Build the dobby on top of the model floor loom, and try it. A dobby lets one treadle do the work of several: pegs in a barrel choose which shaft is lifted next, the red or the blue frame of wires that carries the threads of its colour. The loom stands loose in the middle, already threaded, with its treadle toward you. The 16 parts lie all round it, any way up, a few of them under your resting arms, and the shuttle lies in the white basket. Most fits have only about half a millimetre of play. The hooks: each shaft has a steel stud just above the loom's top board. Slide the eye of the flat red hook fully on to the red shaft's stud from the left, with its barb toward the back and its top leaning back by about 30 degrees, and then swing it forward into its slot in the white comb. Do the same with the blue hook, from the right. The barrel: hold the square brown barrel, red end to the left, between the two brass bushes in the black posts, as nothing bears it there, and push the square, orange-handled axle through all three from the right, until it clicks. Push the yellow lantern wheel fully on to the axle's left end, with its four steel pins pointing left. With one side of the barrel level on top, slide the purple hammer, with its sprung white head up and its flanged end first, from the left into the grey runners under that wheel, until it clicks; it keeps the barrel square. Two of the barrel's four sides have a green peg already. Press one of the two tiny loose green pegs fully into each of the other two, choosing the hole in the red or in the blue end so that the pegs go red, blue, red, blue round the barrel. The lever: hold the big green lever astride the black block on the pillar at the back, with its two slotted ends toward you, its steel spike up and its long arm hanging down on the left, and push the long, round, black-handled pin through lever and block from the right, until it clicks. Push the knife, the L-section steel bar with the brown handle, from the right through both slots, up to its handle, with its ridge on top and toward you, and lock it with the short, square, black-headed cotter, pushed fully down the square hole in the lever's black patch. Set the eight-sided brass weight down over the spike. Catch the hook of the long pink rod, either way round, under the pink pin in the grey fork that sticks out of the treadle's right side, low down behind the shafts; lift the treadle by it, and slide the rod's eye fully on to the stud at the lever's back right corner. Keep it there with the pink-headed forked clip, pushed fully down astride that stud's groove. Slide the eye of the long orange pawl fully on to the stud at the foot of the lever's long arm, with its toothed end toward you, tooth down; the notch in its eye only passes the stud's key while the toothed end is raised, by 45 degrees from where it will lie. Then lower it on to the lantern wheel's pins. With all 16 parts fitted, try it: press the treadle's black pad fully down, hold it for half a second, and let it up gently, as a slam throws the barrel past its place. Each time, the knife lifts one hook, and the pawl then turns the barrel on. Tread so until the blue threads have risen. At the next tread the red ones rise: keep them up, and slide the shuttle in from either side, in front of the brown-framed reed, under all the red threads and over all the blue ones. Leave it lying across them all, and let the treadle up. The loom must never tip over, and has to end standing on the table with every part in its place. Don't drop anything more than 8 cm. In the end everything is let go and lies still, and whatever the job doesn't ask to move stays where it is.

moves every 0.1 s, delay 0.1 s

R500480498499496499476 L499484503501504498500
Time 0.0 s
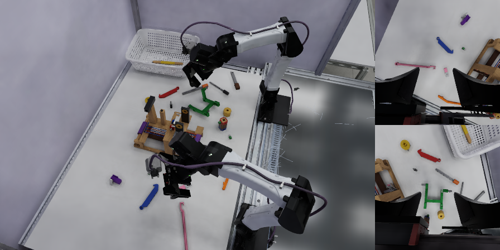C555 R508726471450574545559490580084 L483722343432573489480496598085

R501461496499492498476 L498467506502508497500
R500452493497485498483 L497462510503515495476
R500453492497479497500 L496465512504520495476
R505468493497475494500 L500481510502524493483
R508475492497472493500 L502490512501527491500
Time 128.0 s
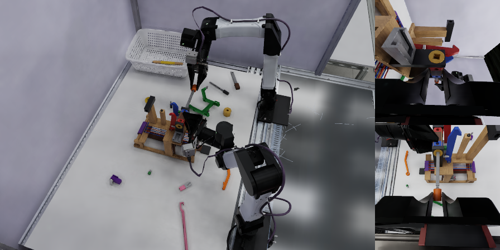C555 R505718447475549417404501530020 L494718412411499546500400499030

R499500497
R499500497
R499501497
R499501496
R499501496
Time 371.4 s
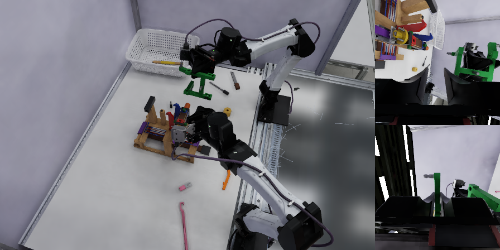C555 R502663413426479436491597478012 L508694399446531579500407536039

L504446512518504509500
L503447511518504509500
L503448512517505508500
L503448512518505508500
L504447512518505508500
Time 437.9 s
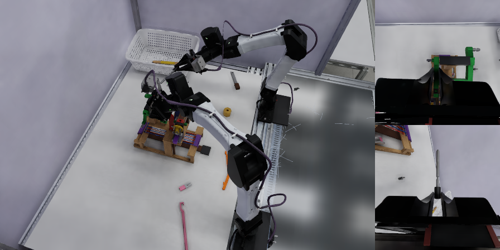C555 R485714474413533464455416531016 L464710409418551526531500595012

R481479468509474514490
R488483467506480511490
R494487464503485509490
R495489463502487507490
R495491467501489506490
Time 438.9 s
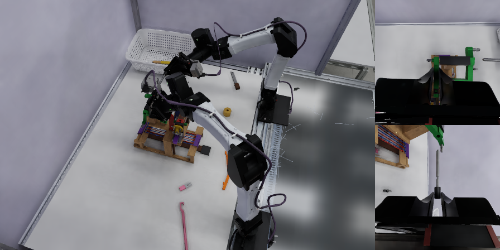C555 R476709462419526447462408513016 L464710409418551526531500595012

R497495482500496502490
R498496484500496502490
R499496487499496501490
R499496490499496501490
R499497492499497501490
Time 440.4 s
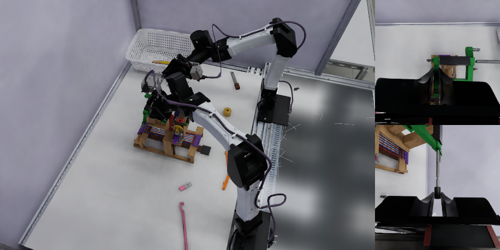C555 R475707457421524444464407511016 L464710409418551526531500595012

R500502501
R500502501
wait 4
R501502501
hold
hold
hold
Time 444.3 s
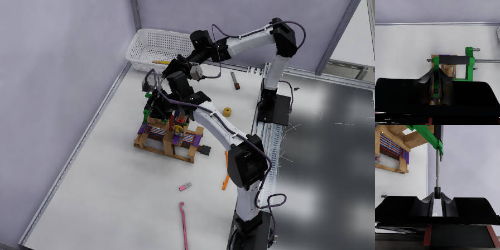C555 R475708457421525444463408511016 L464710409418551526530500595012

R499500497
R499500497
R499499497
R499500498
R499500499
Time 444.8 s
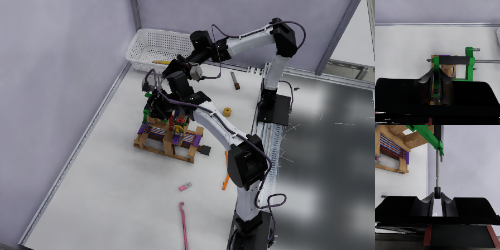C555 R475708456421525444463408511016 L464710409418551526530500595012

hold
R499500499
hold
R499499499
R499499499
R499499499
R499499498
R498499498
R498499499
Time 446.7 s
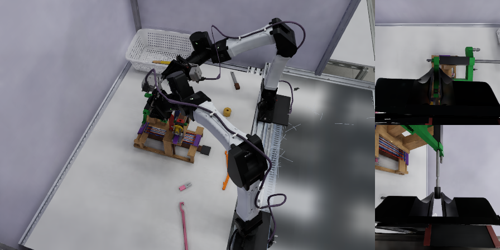C555 R474708455421525445463408511016 L464710409418550526530500595012

R499500497
R499500497
R500500497
R500500497
hold
R501500503
R501500503
R501500503
R501500503
R501500503
R501500502
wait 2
R501500499
R500501498
R500500496
R500500497
R499500498
R499500497
R499500497
R499500496
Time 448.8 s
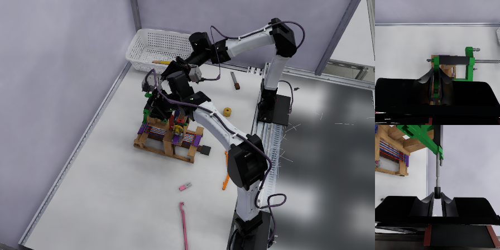C555 R474708453421525444463408511016 L464710409418551526530500595012

R499500496
R498500495
R498500495
R498500494
R498501494
R498501494
R498500494
R498500494
R498500494
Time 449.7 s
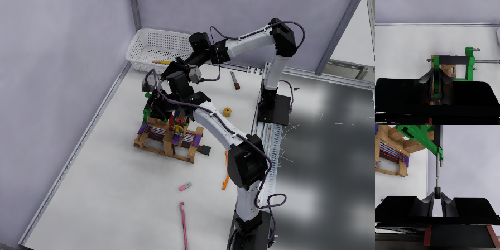C555 R474708453421525444463408511016 L464710409418551526530500595012

R497501494
R497500493
R497500493
R497500494
R498500495
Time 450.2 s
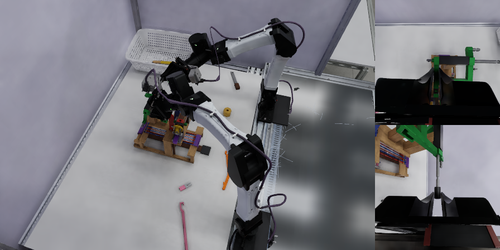C555 R474708452421525444463408511016 L464710409418551526530500595012

R498500496
R498500496
R498500496
R498501496
R498500497
R499500498
hold
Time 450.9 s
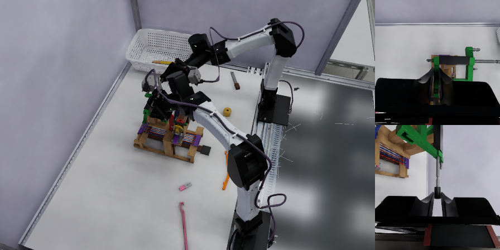C555 R473708451421525444463408511016 L464710409418551526530500595012

hold
R499500499
R499500497
R498500495
R498500494
R498500494
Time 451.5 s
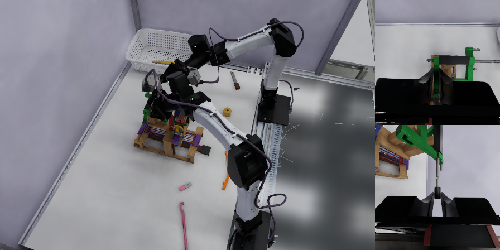C555 R473708450421525444463408511016 L464710409418551526530500595012

R498500493
R497500493
R497500493
R497500493
R498500493
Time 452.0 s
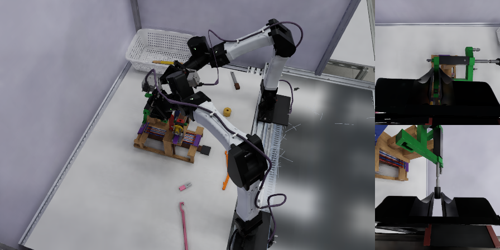C555 R472708447421525444463408511016 L464710409418551526530500595012

R498500493
R498500493
R498500493
R498500493
R498500493
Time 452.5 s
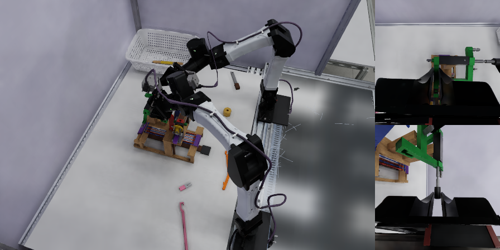C555 R471708445421525444463408511016 L464710409418551526530500595012

R497500493
R498500493
R498500494
R498500494
R498500493
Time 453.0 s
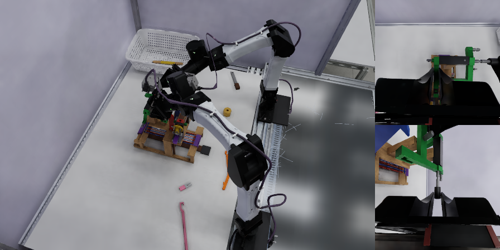C555 R471708442421525444463408511016 L464710409418551526530500595012

R497500493
R498499493
R498500494
R498499494499500500490
R498500495
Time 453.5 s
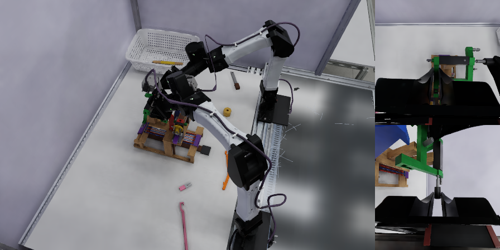C555 R470708440421525444463408511016 L464710409418551526530500595012

R498499495
R498499495
R498499495
R499499496
R499499496
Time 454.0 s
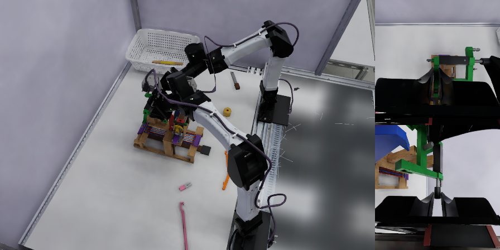C555 R469708438421524444463408511016 L464710409418551526530500595012

R499499497
R499499496
R499499497
R499499497
R499499497
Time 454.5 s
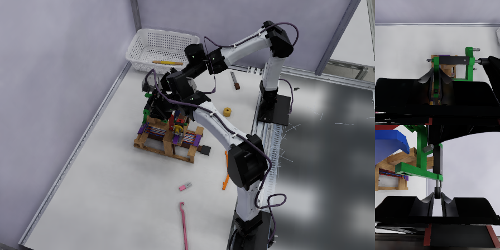C555 R469708437421524444464408511016 L464710409418551526530500595012

R499499497
R499499496
R499499497
R499499497
R499499497
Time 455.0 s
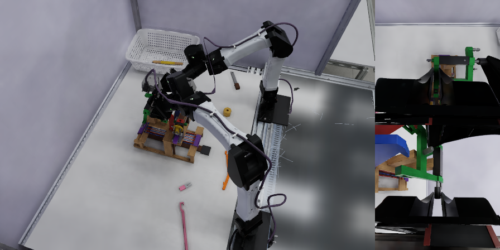C555 R469708436421524444463408511016 L464710409418551526530500595012

R499499497
R499499497
R499499498
R499499498
R499499498
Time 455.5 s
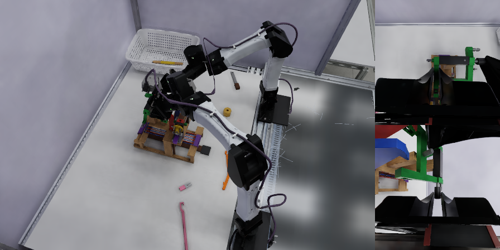C555 R468708435421524444463408511016 L464710409418551526530500595012

R499499498
R499499498
hold
hold
hold
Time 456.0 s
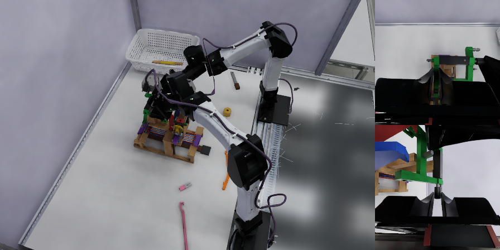C555 R468708435421524443463408511016 L464710409418551526530500595012

R499499498
R499499497
R499499497
R499499498
R499499498
R499499498
R499499498
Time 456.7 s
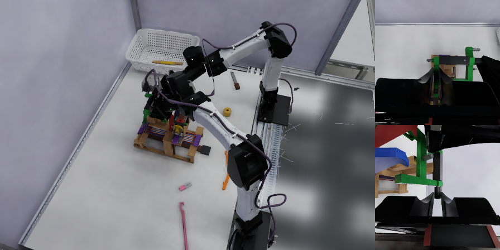C555 R468708433421524443463408511016 L464710409418551526530500595012

R499499498
R499499498
R499499498
R499499497
R499499497
R499499497
R499499497
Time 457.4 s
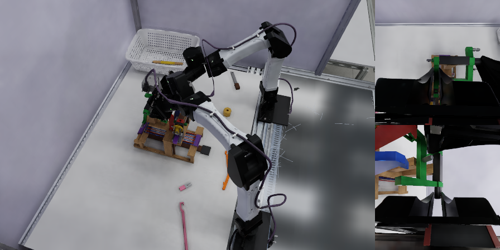C555 R468708433421524444463408511016 L464710409418551526530500595012

R499499497
R499499498
R499499498
R499499498
R499499497
R499499498
R499499500
R500499502 L500500500501500502490
R500499502500501500525 L500501501502501504490
R500499502500501500525 L500501501502501505490
R500499502500500500523 L500501501502500505490
R499499505 L500501500501500504490
R503498509
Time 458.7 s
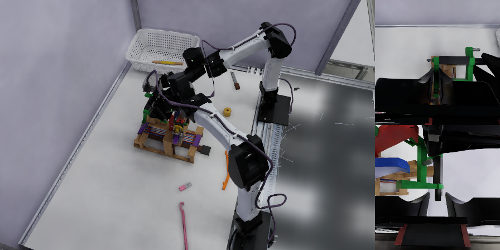C555 R468708432422525443463408511040 L464710410417548527530500595012

R507497511
R510497512
R510497510
R513497510
R515498509
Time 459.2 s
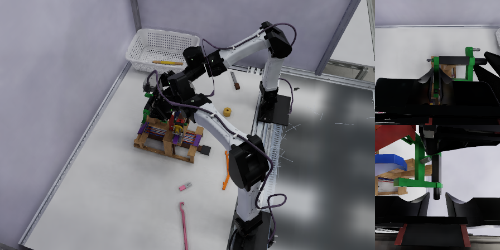C555 R468707433421524443464408512040 L464710410417548527531500595012

R517500510
R518502511
R516504510
R514506508
R511507506
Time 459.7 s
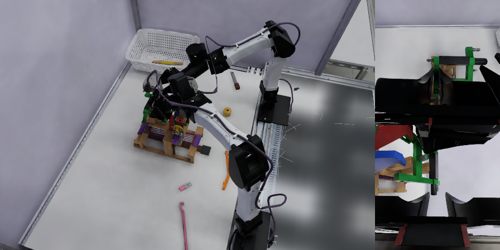C555 R470704435421522443465407512040 L464710410417548527531500595012

R510508505
R510508505
R510508506
R508506505
R505501503
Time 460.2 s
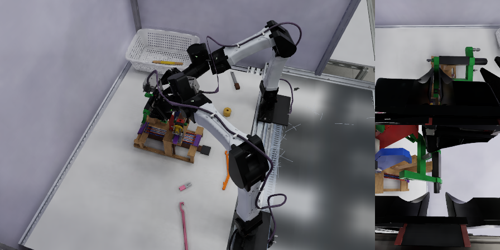C555 R472706435421524443463408512040 L464710410416548527531500595012

R502500500
hold
hold
hold
hold
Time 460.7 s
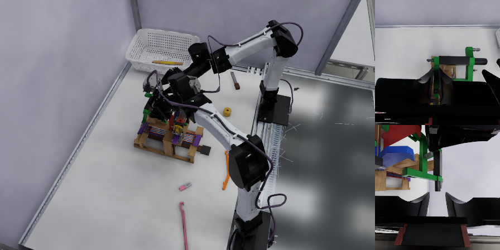C555 R473706436421524443463408512040 L464710410416548527531500595012

hold
L501501500501500502514
L501501500501500502508
L501501500501500502507
L502505496
L503504496
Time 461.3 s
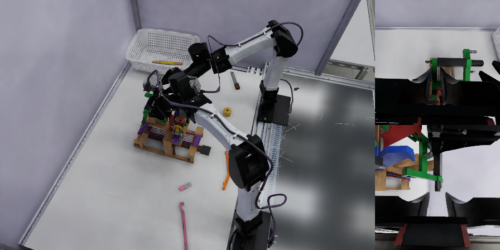C555 R473706436421524443463408512040 L463709411416546528531498595021

L503503496
L504502496
L503501496
L503500496
L504493496
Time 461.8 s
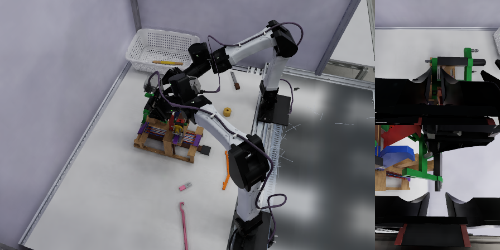C555 R473706436421524443463408512040 L463710411415545528531499595020

L505487495
L506481495
L506477495
L503479496
L501482497
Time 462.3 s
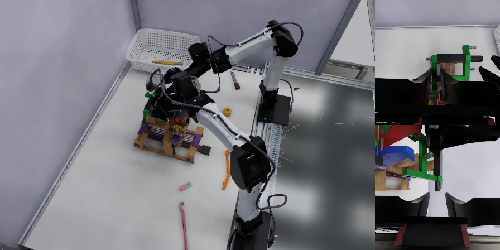C555 R473706436421524443463408512040 L466708410416547528532500595020

L499487497
L497489497
L496490497
L496490497
L496491498
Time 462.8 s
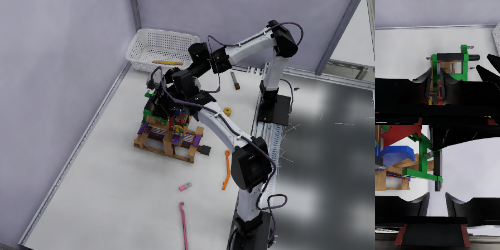C555 R473706436421524443463408512040 L467706410416547528532500595020

L496495497
L497499497
L498500498
hold
hold
